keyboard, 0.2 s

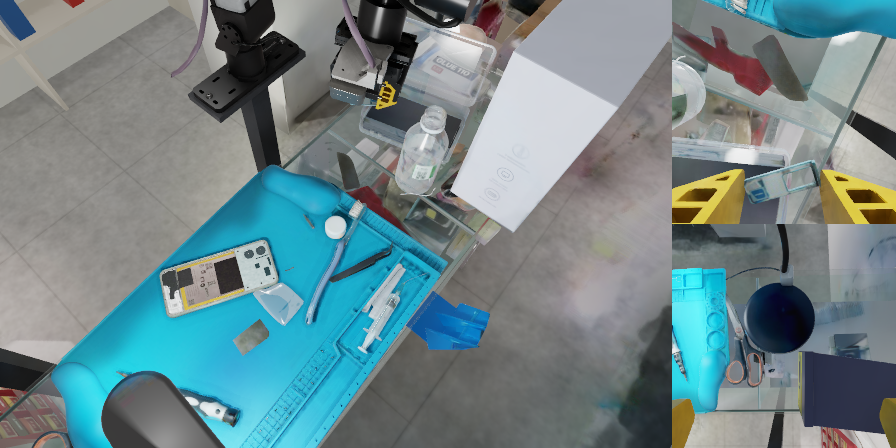R -373 247 -100, 38 86 -33, -66 0 -75, 94. L 47 451 431, -12 97 -21, -95 -4 32, 38. Camera 560, 1 89 45, 100 -1 0

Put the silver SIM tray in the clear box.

L> d21 f3 w10 e5 l1 x3
